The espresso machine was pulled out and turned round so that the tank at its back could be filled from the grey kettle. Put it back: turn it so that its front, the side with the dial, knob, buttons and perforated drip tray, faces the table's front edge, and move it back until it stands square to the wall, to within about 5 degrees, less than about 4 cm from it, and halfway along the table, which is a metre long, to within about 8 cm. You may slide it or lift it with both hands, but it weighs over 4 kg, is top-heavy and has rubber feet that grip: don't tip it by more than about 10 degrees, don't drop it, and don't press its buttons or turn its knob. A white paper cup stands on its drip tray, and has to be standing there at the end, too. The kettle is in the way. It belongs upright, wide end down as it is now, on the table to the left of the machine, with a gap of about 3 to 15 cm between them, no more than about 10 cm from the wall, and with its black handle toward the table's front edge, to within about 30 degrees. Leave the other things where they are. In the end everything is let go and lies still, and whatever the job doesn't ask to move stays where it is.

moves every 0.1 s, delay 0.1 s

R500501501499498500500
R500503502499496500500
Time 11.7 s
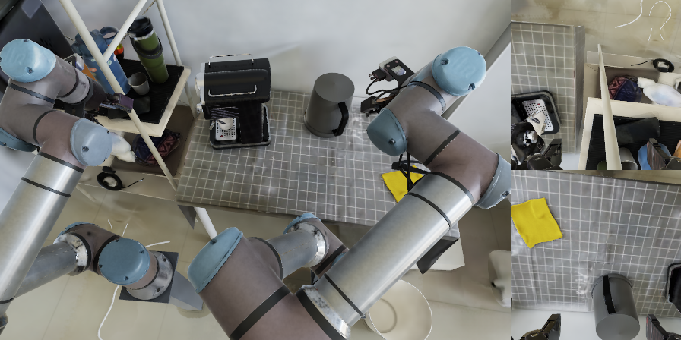C560 R582660379501588547400498507088 L399663391503590544400499509087

R500506505497492499500
R501508507497488499500
R501512510495482498500
R501515513494477498500
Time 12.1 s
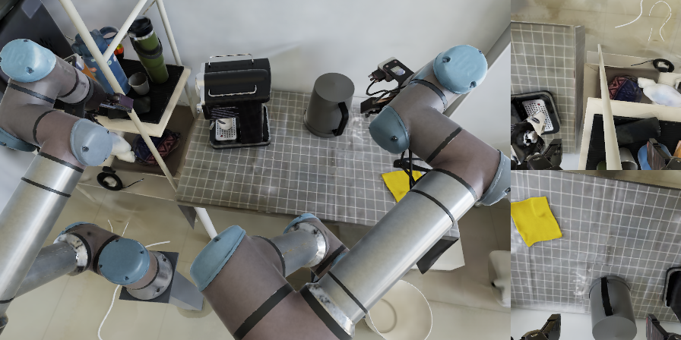C560 R582661380499589545400498502088 L399663391503590544400499509087

R501518515493473498500
R501520517493470499500
R502521517494468500500
R502521518494467500500
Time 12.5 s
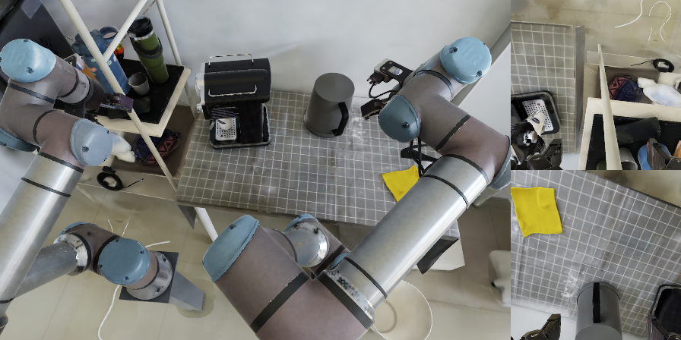C560 R582665383492591540402499481088 L399663391503590544400499509087

R501521518495467501500
R501521519496466501500
R501522519497466502500
R501522519498466503500
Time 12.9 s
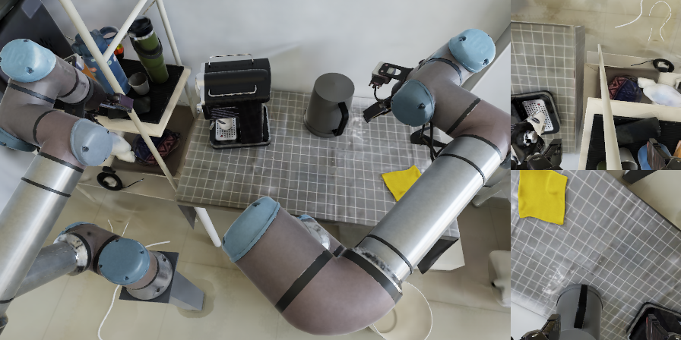C560 R582670387481593532411497455088 L399663391503590544400499509087

R501522519499466504500
R501522519500466504500
R501522519501466505500
R501522519501466505500
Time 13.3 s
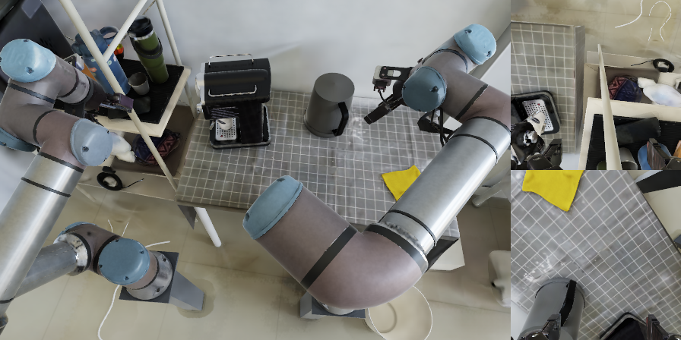C560 R583676392471593524427495432088 L399663391503590544400499509087

R502524520502467506494
R502525522503467507494
R503531527504467508479
R503535531505467508479
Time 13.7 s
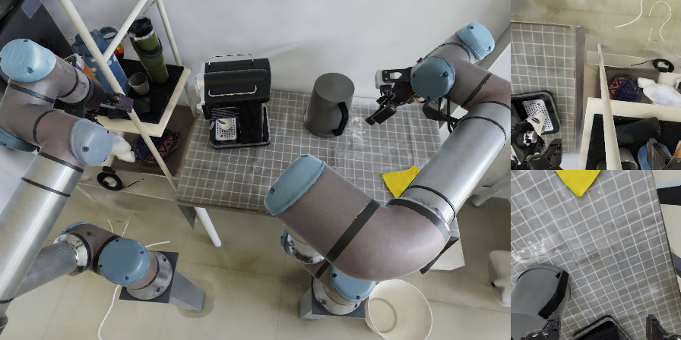C560 R583681397461591515449493414086 L399663391503590544400499509087

R505544538505467509460
R505551544506468510462
R506554547507468511462
R506556549508469511471
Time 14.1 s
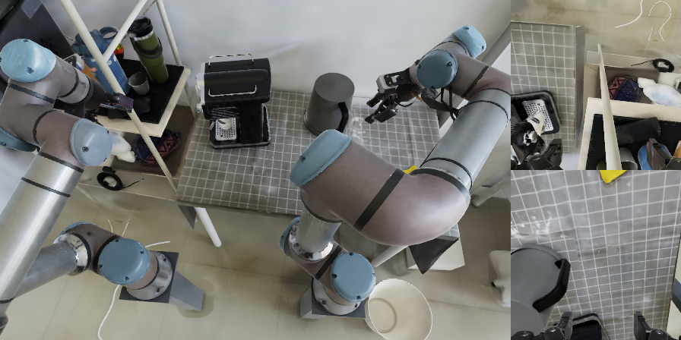C560 R584691405452587507475494403063 L399663391503590544400499509087

R505553547508470511478
R505551544509472512492
R504545539508475511500
R504541535508477511500
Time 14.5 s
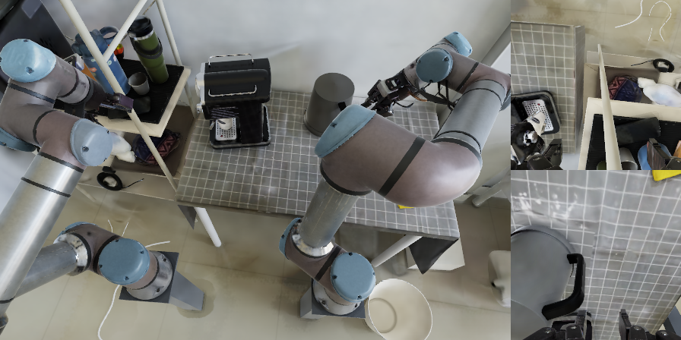C560 R586704416443582499500499400037 L399663391503590544400499509087

R503534529507481509500
R502528525506484508500
R502521518505488506500
R501516514503491504500
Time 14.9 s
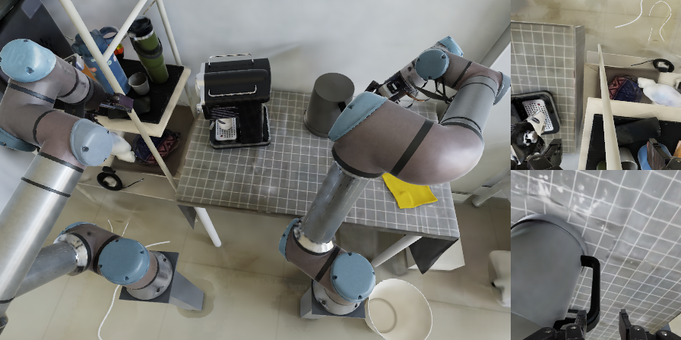C560 R587712423437578494516506402037 L399663391503590544400499509087

R501510509502495503500
R500506506501497502500
R500503503
R500502502
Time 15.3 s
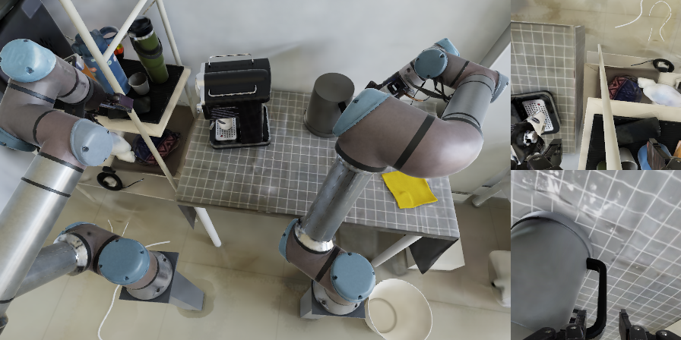C560 R587715426435576492522508403037 L399663391503590544400499509087

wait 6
R499503500
R497507500500499500500
R493516499500498500500
R488525499500496500500
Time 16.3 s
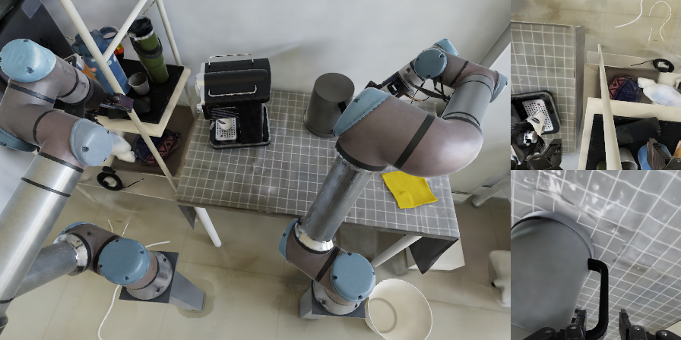C560 R587716427435576492522509403037 L399663391503590544400499509087

R483530497500496500500
R479533495500496500500
R477530494
R477526493
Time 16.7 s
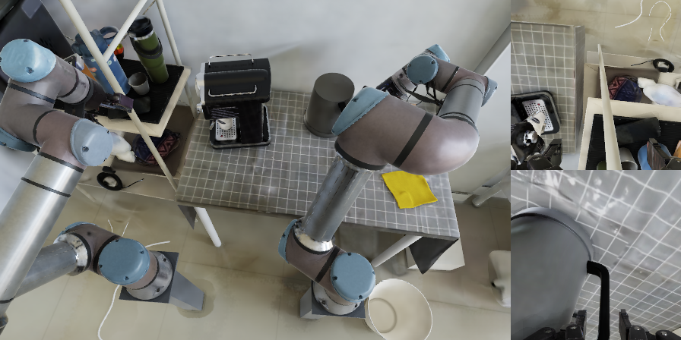C560 R583722426435576490525509404037 L399663391503590544400499509087

R479521493
R481516494
R485511495
R489507496
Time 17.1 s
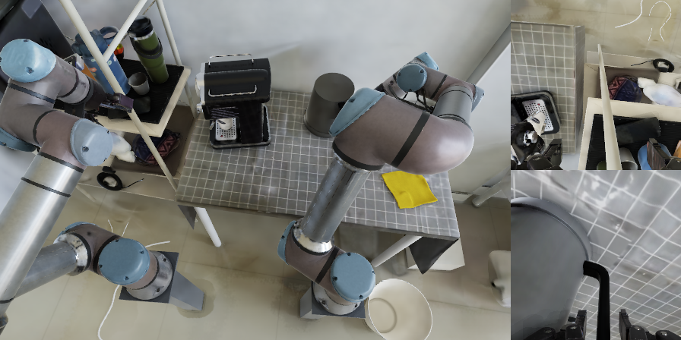C560 R578728425435575489527509404037 L399663391503590544400499509087

R493504497
R496501498
R497500499500500499463
R498499499500500499463
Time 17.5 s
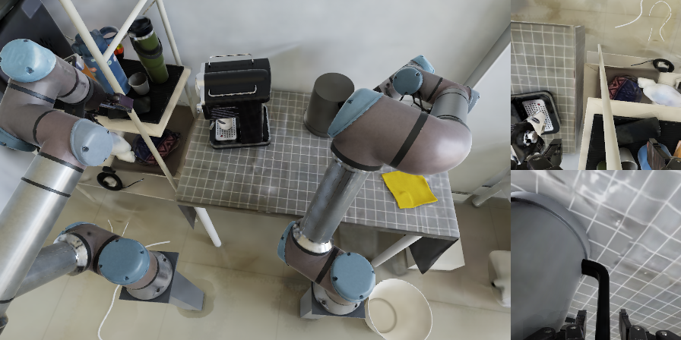C560 R576730424435575489527509404037 L399663391503590544400499509087

R499498499500500499463
hold
R501499499500500500471
R501499500500500500485
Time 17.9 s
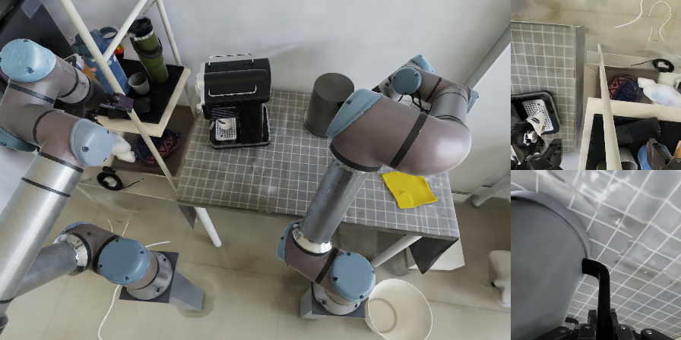C560 R576729424436576489527509404015 L399663391503590544400499509087

R501495500500500500485
R501492501500500500485
R499481499
R498471497501501500490
R496471495
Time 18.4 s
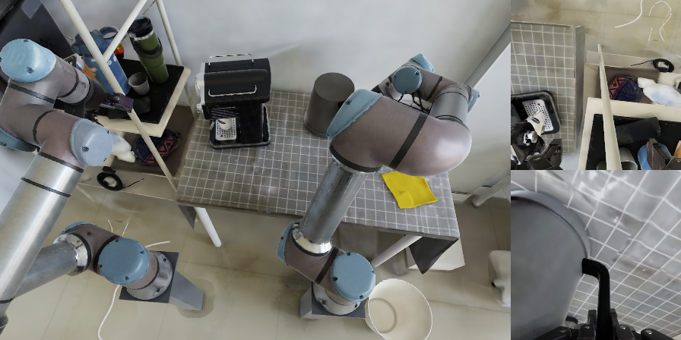C560 R576728423436576489527508404016 L399663391503590544400499509087

R494474493501502500490
R495482495
R497489496
R498494498
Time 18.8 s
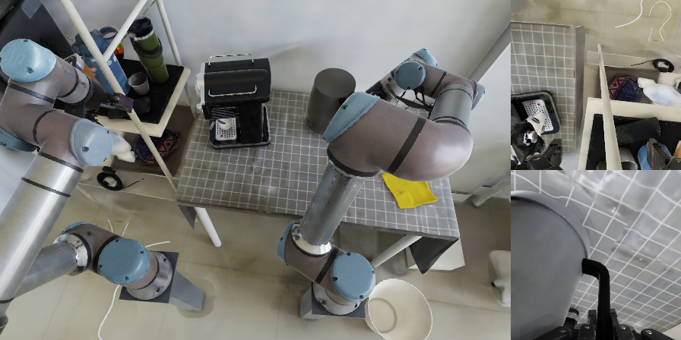C560 R574721422436576490526508404016 L399663391503590544400499509087

R499497499
R500498500
hold
hold
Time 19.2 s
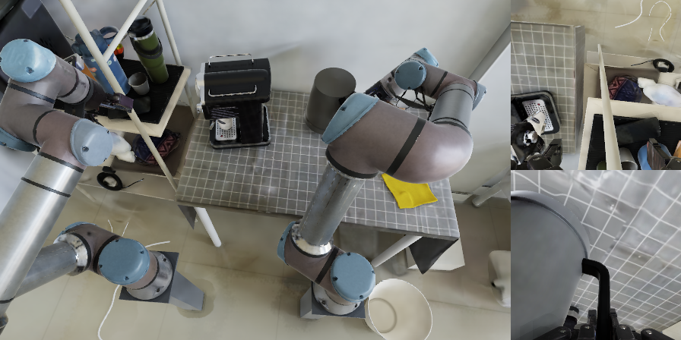C560 R574720421436576490525509404016 L399663391503590544400499509087

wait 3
R498498498
R496496495500501500490
R489492485500503500490
R483489476500505500490
R473488462499508500490
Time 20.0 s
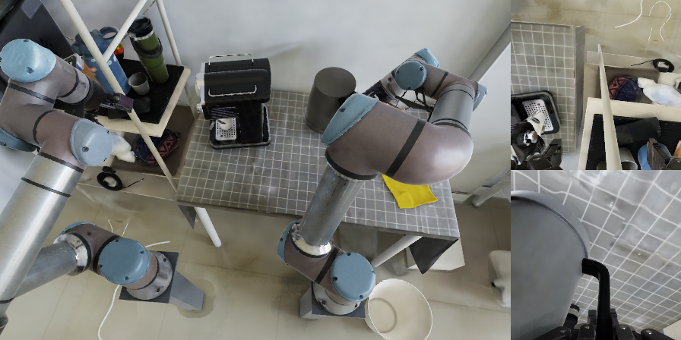C560 R573719420436576491524509403016 L399663391503590544400499509087

R465487451500510500490
R457489440500511500490
R451492433500513500490
R448494430500513500490
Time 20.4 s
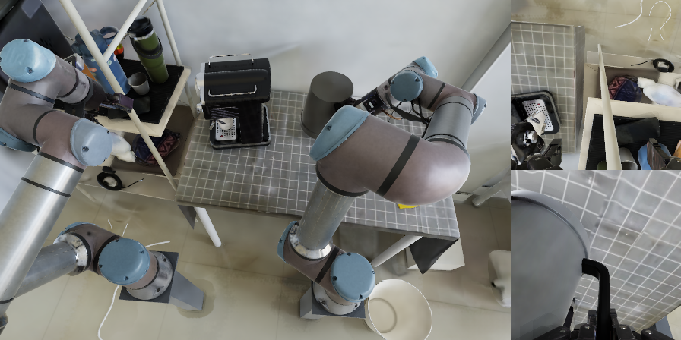C560 R566716409435576496517509402016 L399663391503590544400499509087

R446495429500514500490
R446499428500513500490
R446502426500512500490
R446504425500511500490
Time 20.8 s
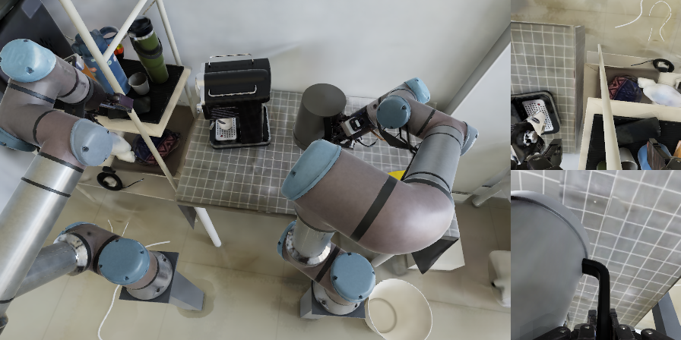C560 R553714392435576503506509401016 L399663391503590544400499509087

R447506424499510500490
R447508425499509500490
R448509426499509500490
R451513431500508500490
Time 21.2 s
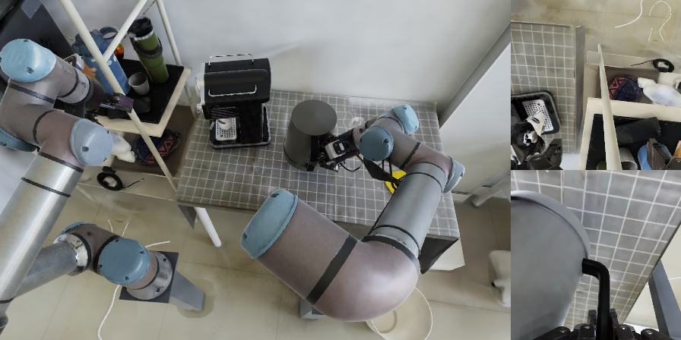C560 R540715374435576509497509400016 L399663391503590544400499509087

R454516435500508500490
R461522446500506500490
R468526454500505500490
R477528468500504500490
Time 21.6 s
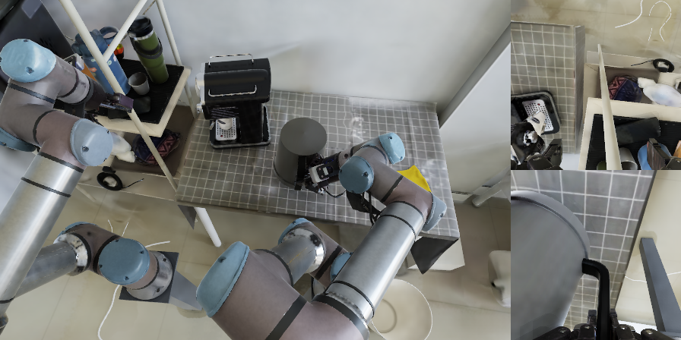C560 R529718359436576513491509401016 L399663391503590544400499509087

R484528478
R491526487
R495524492
R498520496
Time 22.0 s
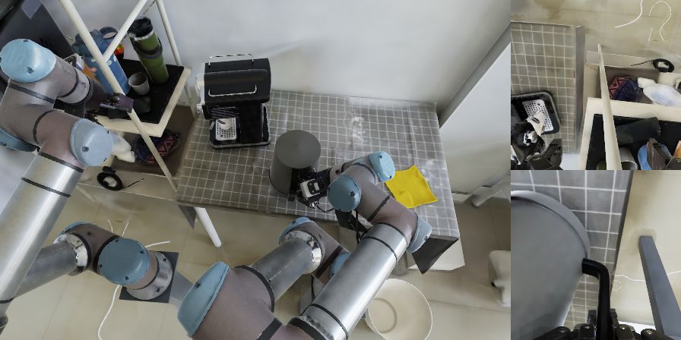C560 R524724353436576515488509401016 L399663391503590544400499509087

R499517498
R500512499
R500509499
R500506499499500500522
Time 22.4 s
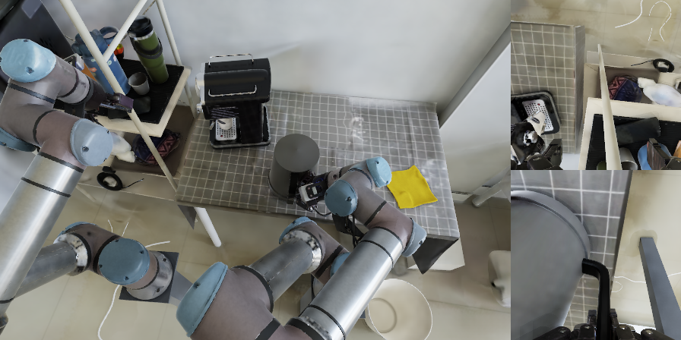C560 R524728352437576515488509401016 L399663391503590544400499509087

R500504499499500500522
R500503499499500500522
R500502499499500500522
R500501499499500500520
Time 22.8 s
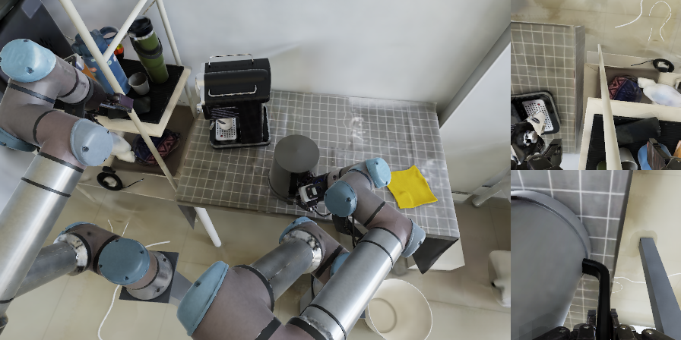C560 R524729352437576515488509401024 L399663391503590544400499509087

R500501499499500500505
hold
hold
hold
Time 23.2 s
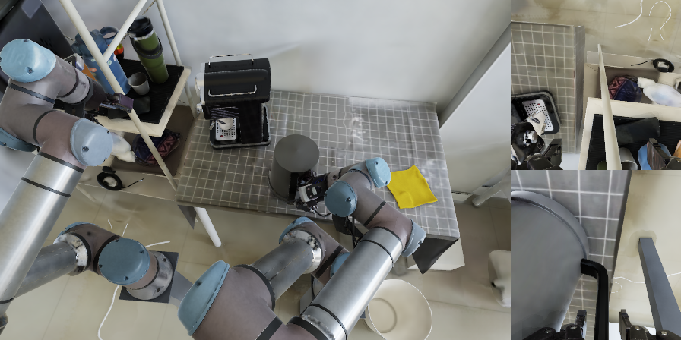C560 R524730352437576514488508401037 L399663391503590544400499509087

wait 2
R504497500 L503500499
R508495500 L506500498
R519488499 L516499494
R529482498 L524499491
R537470496502500499500 L541499491499504500500
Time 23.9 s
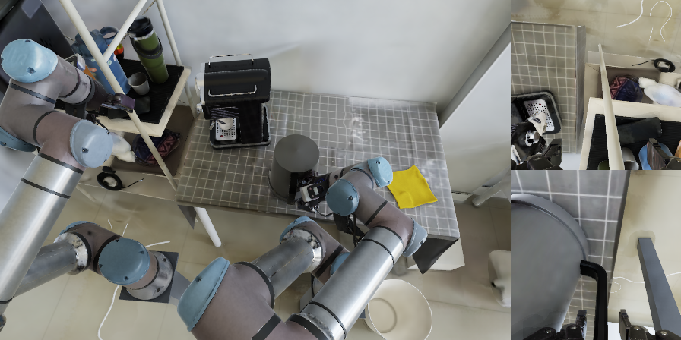C560 R526729351437576514488508401037 L401663391503590544400499509087

R541459494504500497500 L556499492499508499500
R531450494506501495500 L569500500498515498500
R519444493509501492500 L578501507497522497500
R504444498510502490500 L580502517497527496500
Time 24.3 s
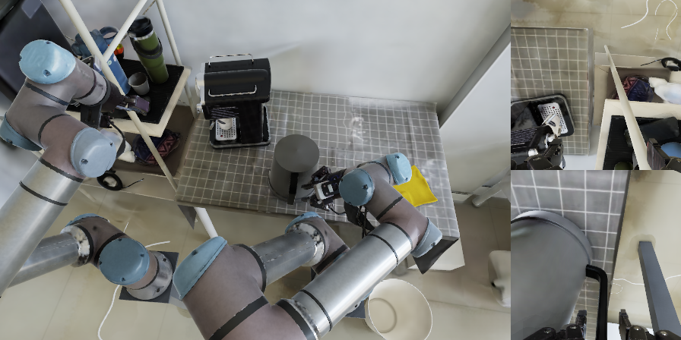C560 R534720350438577516488511401037 L413663389506590542401500515087

R492446503511502488500 L581502525496530496500
R480450514512502488500 L578502535496531495490
R472454524512502488500 L575502542496532496490
R464458537513502488500 L572502551496532495480
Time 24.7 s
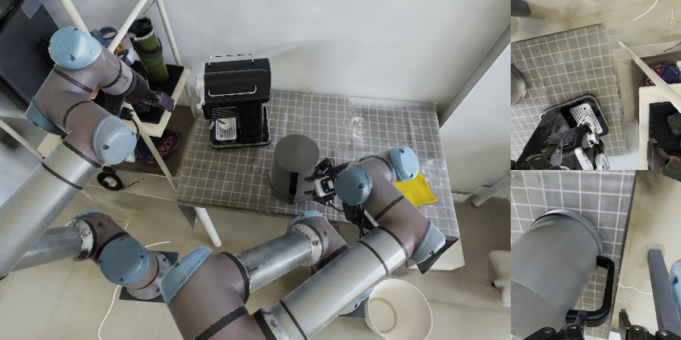C560 R534708351446581523488520403037 L432663395518591536407504538087

R458461547513502488500 L569502559496532495480
R452464557513502488500 L566502566496532495473
R447466564513502488500 L563502571496532495478
R443467569514503488500 L559504575496532495474
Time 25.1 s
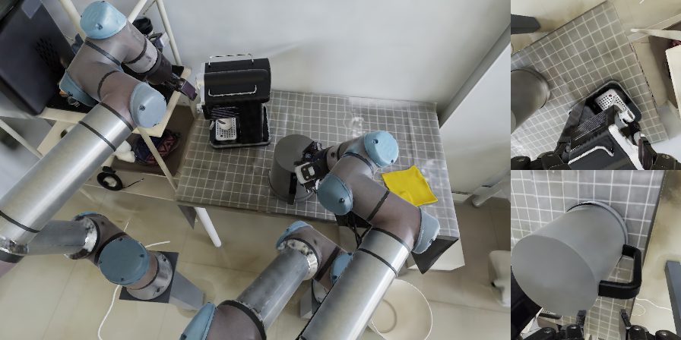C560 R526699361455584532489530405037 L449664408530592526421509561070

R440468572515503487500 L555505578496532494479
R439468573516503487505 L548508580495532494480
R438468574517503486505 L542511582495532493486
R438467574517503484505 L533515585494532493491
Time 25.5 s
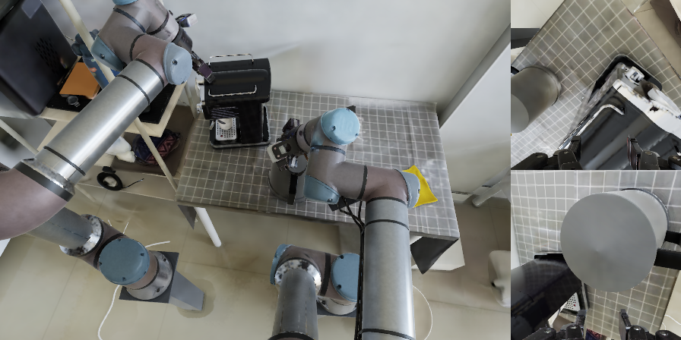C560 R513692378466584542492542409037 L463665426540591513440514579049

R439466573518503483505 L526518587494531493500
R441467570518503483500 L520520586494530492500
R444468567518503483500 L516521583494528492500
R449471560516503485500 L513520575495525492500
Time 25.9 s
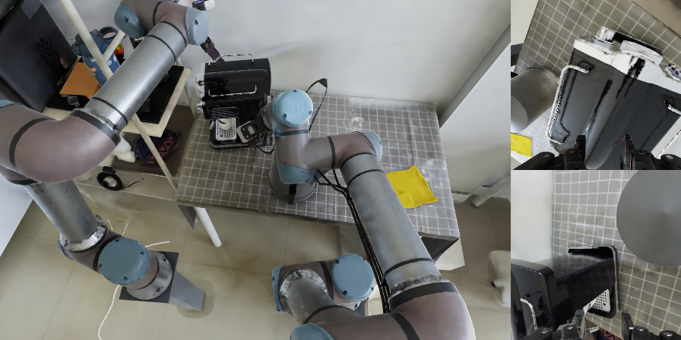C560 R499684395479581554497555416042 L470668446546589497464521591042

R455473554514503486500 L511518567495522492500
R462477545512502488500 L509516556496519493500
R468481538510502490500 L507513547497516493500
R476485528508501492500 L505510535498512495500
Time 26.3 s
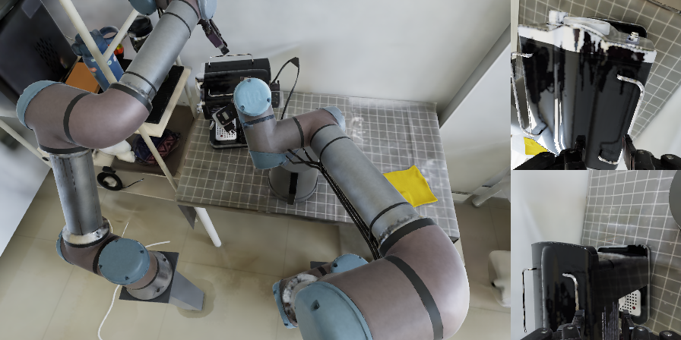C560 R488678409490576564502564423042 L473672463550585485483527595042

R483489521506501494500 L504508526498508496500
R489493513504501497500 L502505516499505497500
R494495508 L501503510499503498500
R496497504 L500502505
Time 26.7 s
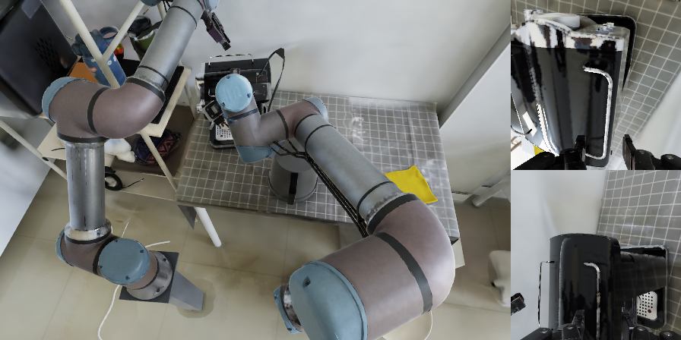C560 R484676414495573568505568427042 L474674470552583479492529595042

R498498502 L500501503
R499498501
R499498501
hold
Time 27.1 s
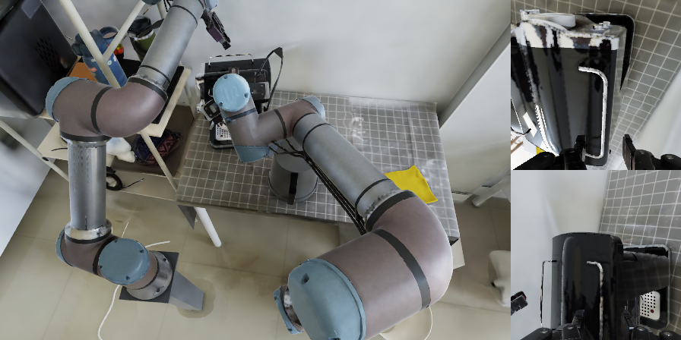C560 R483675415495573568505569427042 L474675471552583478493529595042

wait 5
R501503502 L501502499499500500500
R501506504 L503504499497500499500
R501513510 L507511498494500498500
R502521516 L511517497491500497500
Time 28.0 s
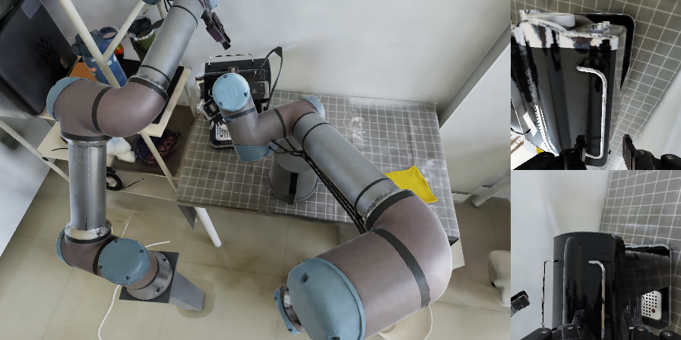C560 R483675416495572569505569428042 L474675471552582477493530595042

R501526520499501499487 L514521495491500497487
R501528522499501499487 L517524493492500498487
R500526521499501499480 L516523493495500499481
R500523519500500500480 L516523492497500499481
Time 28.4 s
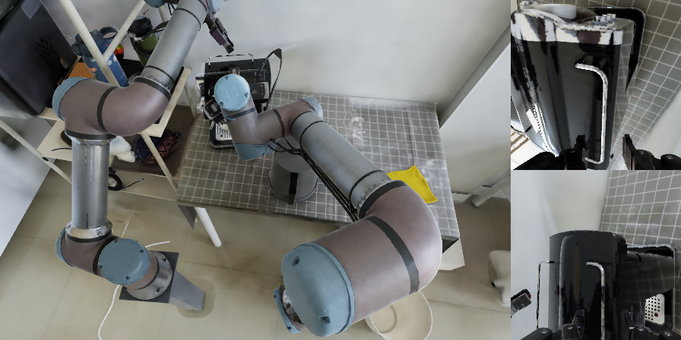C560 R483680420495573568505569427039 L477679470554579472494537593039

R500517516500500500484 L513518494498500500484
R500512512500500500491 L510513495499500500491
R500509508500500500489 L507507496500500500489
R500506505500500500493 L505504497500500500492
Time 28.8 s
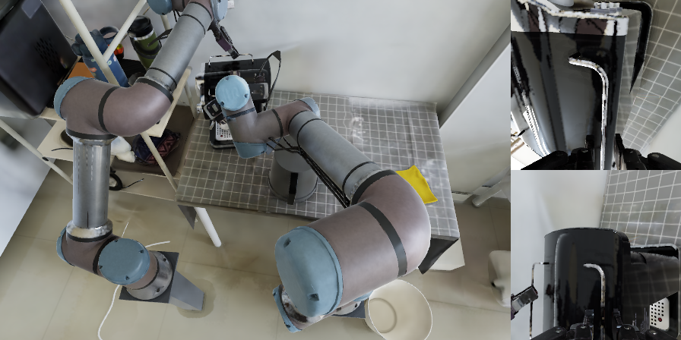C560 R483685424496573568505568427022 L480685468554579470494539592022

R500504504500500500490 L503502498500500500490
R500503503500500500491 L502501498500500500491
R500502502500500500490 L502500499500500500490
R500502501500500500492 L501500499501500500492
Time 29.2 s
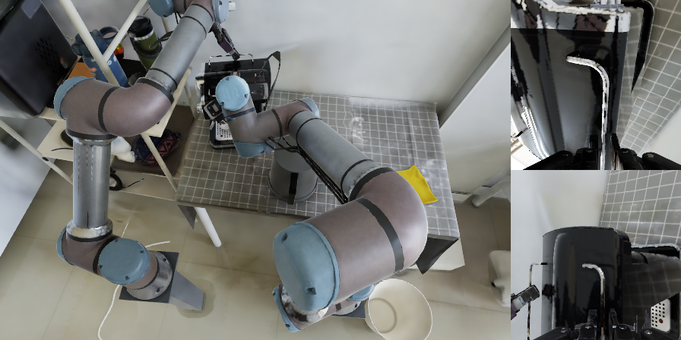C560 R483686425496573568505568427014 L481686468554579470494539592014

R500501501500500500491 L501499499501500500491
R500500501500500500493 L501498499501500500493
R500500500500500500490 L500498500500500500491
R500499500500500500492 L500499500500500500493
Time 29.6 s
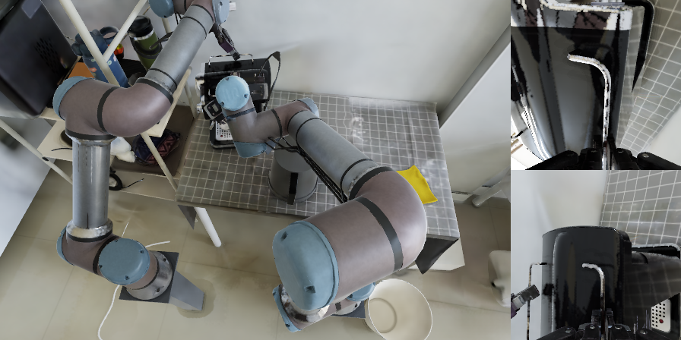C560 R483686425496573568505568427007 L481686468554579471494539592007

R500499500500500500494 L500499500500500500494
R500499500500500500495 L500499500500500500495
R500499500500500500495 L500499500500500500495
hold
R500498500 L500498500
R500497501 L500497500
R500493501 L500492499
R500488502 L500488499
R500484502 L500484499
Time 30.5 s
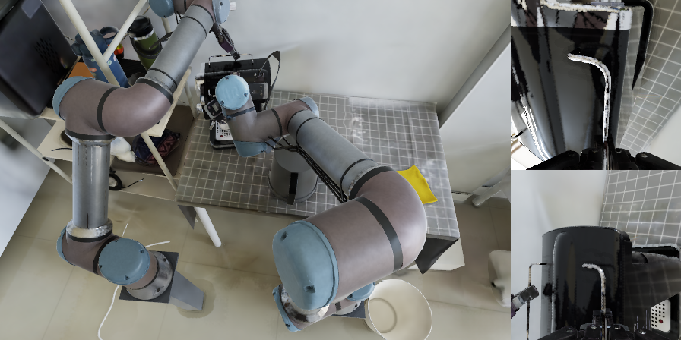C560 R483686425496573568505568427006 L481685468554579471494538592005

R500481502 L501481500
R500481502 L501485500
R501484502 L501489500
R501488502 L501493500
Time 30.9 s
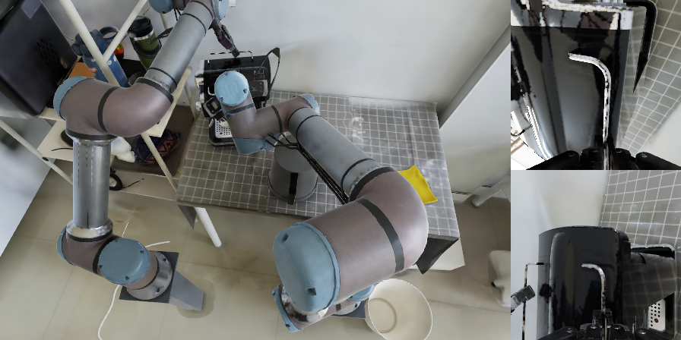C560 R483684425496574567505567426006 L481682468554579471494538592005

R501490502 L501495500
R501492502 L501497500
R500492502 L501497500
R500492502 L501497500
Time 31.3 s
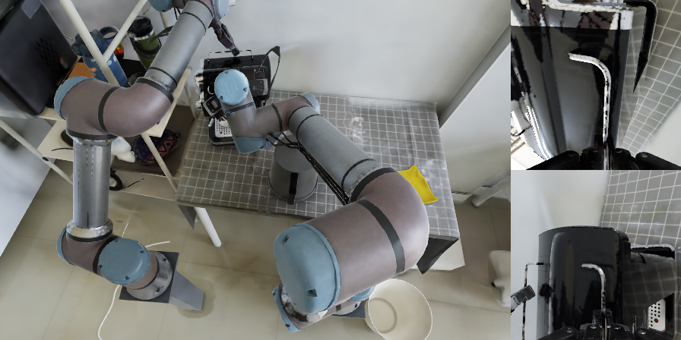C560 R483683425496574567505567426006 L481681468554579471494538592005

R500492502 L501497500
R500492502 L501497500
R500493502 L501498500
R500493502 L501498500
R500493502 L501498500
R501491502 L501497500
R502490502502499501495 L501495500
R506488503502498501495 L503494501499498499495
R510486505502496501495 L505493503499496499495
R515486506502494501495 L507493504499494499495
R519488508502493500495 L509494505500492499495
R519489507502493500495 L509494505500493499495
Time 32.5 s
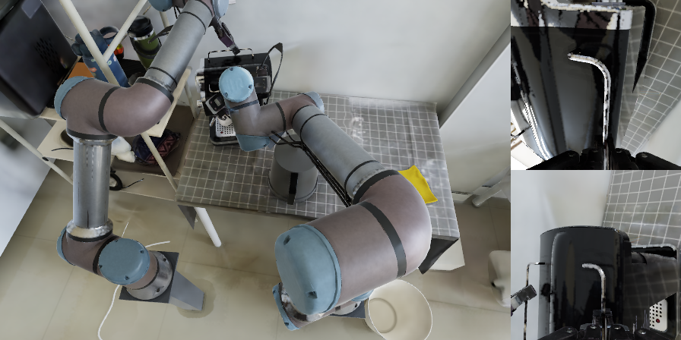C560 R485682426494574567507567426006 L482681468555579472491539592005

R520490508502493500495 L509494505500492499495
R521490508502492500495 L509493505500492499495
R522491509502492501495 L510494506500492499495
R520491509502492501495 L509494505500492499495
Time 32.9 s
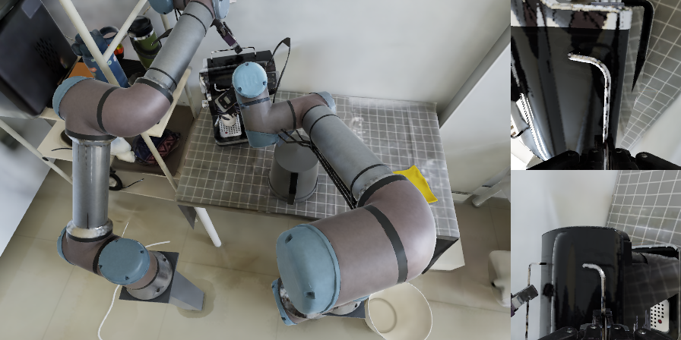C560 R490681427490574566512567427006 L484680470556579475485539591005

R520491509502492501495 L510494505501492499495
R521492509502492501495 L510494505501492499495
R521492510502492500495 L510495505501491499495
R522492510502491500495 L511495505500491499495
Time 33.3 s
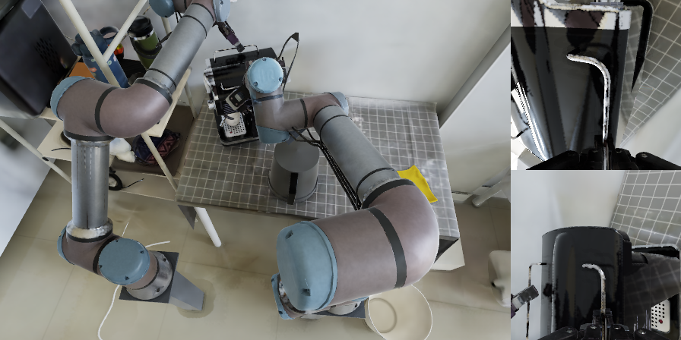C560 R494680429485574566517567428006 L486680471558579479479539590005

R520493509502492500495 L510495504500492500495
R521493509501492500495 L510495504500492500495
R521493509501492501495 L510495504500492500495
R521493509501491501495 L511496504500492499495
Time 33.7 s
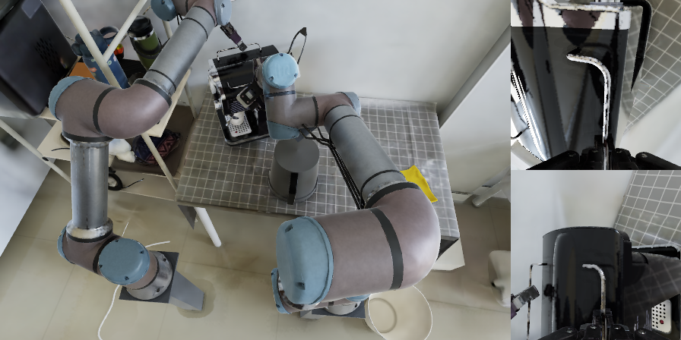C560 R499680431480574564522567429006 L488680473559579484473539588005

R522494509502491501495 L511496504501491499495
R522494510502491500495 L511495504501491499495
R520494509502492500495 L510495504501492499495
R520494509502492500495 L510495504501492499495
